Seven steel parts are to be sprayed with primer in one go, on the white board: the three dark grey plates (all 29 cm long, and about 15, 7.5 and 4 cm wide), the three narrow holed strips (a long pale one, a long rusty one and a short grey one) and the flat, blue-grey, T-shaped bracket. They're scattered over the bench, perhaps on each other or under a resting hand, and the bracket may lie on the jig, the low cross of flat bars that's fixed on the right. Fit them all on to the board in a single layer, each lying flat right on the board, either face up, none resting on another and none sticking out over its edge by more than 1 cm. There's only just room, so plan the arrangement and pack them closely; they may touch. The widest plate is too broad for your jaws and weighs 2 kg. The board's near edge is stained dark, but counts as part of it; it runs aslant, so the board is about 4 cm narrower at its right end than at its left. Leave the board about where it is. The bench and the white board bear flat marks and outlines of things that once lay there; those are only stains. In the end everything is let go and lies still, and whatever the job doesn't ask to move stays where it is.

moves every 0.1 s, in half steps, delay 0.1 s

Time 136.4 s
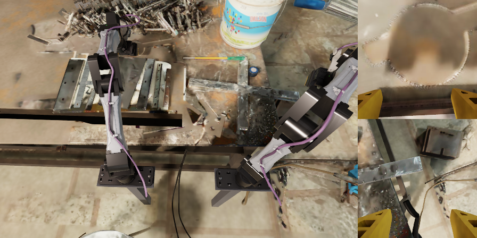C562 R626658373517588544593500464056 L433700455507588547600496492068

L493520507501494507500
L492516506501494507500
L492508508501494507500
L492504508501494507500
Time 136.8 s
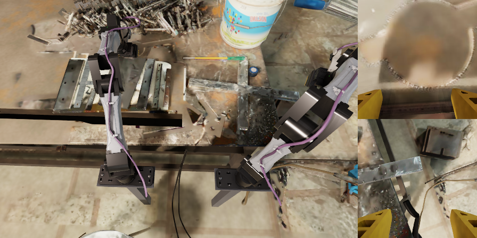C562 R626658373517588544593500464056 L433703455507588547600496492068

L492504508501494507500
L493502507501496507500
L496502507
L497498506
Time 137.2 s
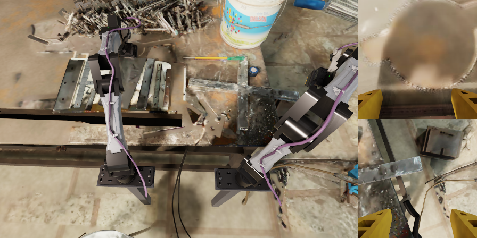C562 R626658373517588544593500464056 L432704455504589546600499494068

L497494506
L497492506
L500492506
L500494503
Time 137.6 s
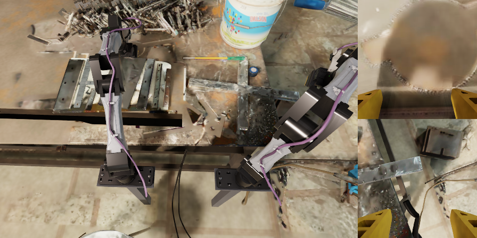C562 R626658373517588544593500464056 L432703456503588547600500494068

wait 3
L501500496
L500500492
L500504483
L500506472496500499500
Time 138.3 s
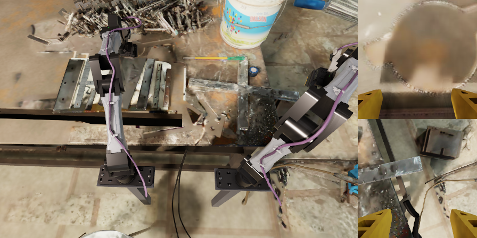C562 R626658373517588544593500464056 L432704456503588547600500494068

L500508460492500497500
L501506448484500499500
L501518434475500497500
L503530421467500496500
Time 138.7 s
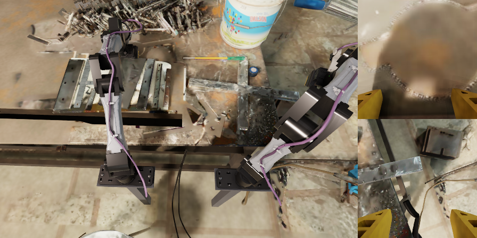C562 R626658373517588544593500464056 L432705457502586550600501494068

L501542408459498496500
L504554397453498496500
L506566384446498494500
L506576370441498494500
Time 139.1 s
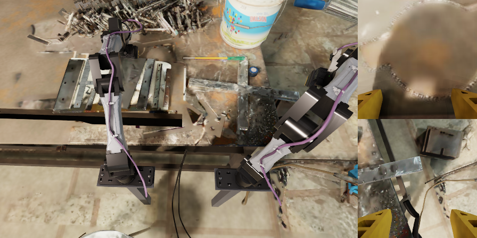C562 R626658373517588544593500464056 L432705457502586550600501494068

L506582361438498494500
L508586353434498493500
L508586353436498493500
L508586353436498493500
L508580361441498494500
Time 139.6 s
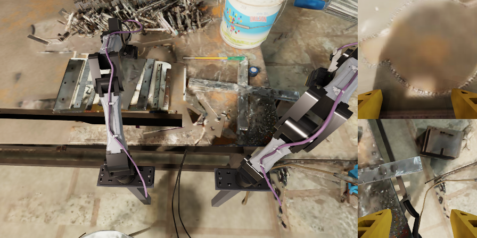C562 R626658373517588544593500464056 L432705455502587550600501494068

L507574374443498494500
L507560394452500494500
L507546411460500494500
L506532426469500497500
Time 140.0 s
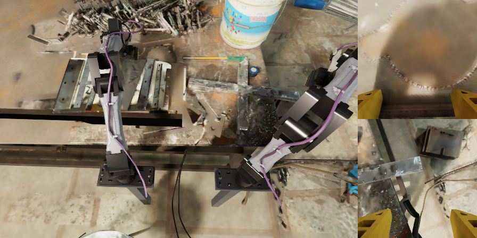C562 R626658373517588544593500464056 L432705454502587549600501494068

L504518442477500497500
L503506458483500497500
L501492470492500497500
L500488475494500497500
L500484480496500499500
L500486477
L500486477
L499486476494500497500
L499486476494500497500
L499486476
L501486476
L501488479
L501492484
L500494492
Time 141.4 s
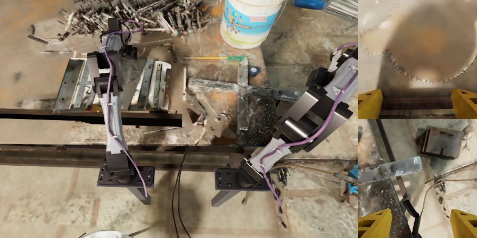C562 R626658373517588544593500464056 L432704452502587548600501494068

L500498494
hold
hold
hold
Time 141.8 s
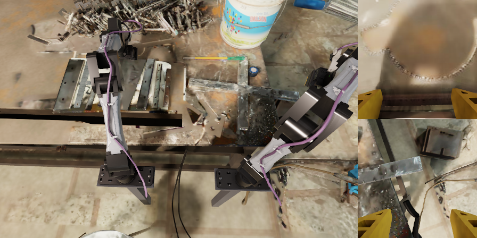C562 R626658373517588544593500464056 L432703452502588548600500494068

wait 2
L499478510506500500500
L497456523513502501500
L497432523513502501500
L497408523513500501500
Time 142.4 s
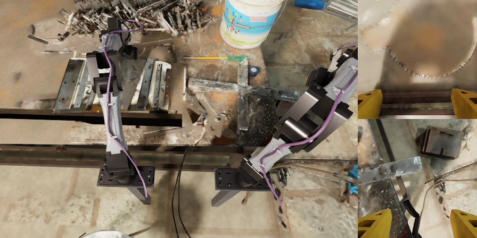C562 R626658373517588544593500464056 L432702451503588547600500494068

L499388518513500501500
L499374516513500501500
L499382490511500500500
L496396467508500500500
